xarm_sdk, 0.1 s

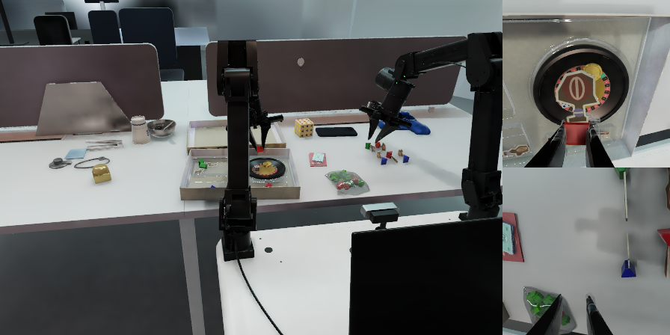R 349 -177 94, 6 31 -95, -21 -93 -31, 23. L 346 194 92, -9 -19 -98, -13 -97 20, 20. Camera -619 366 559, 87 -13 -48, -15 -99 0
right.set_servo_cartesian([348.6, -176.9, 93.6, -161.6, 0.5, -12.4])
right.set_gripper_position(227)
left.set_servo_cartesian([346.1, 194.3, 92.4, 168.5, 3.8, -8.4])
left.set_gripper_position(194)

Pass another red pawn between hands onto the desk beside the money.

right.set_servo_cartesian([340.7, -154.3, 102.8, -154.8, 1.2, -16.0])
right.set_gripper_position(236)
left.set_servo_cartesian([336.7, 159.7, 97.0, 164.2, 4.3, -13.0])
left.set_gripper_position(73)
